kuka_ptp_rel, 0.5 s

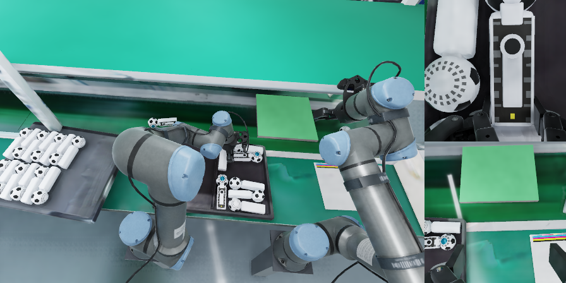R joints -72 -55 -111 -76 82 15, 382 -363 418, 48 1 -88, -1 -100 -1, 87. L joints -109 -105 -120 -40 77 69, 417 -44 48, 1 -24 -97, -100 -1 0, 43. Camera -181 36 1039, 57 2 -82, 7 -100 2

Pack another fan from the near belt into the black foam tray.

L: PTP_REL {A1 0.20, A2 -0.63, A3 -0.14, A4 0.74, A5 -0.02, A6 0.20}
L: GRIP(2.4)
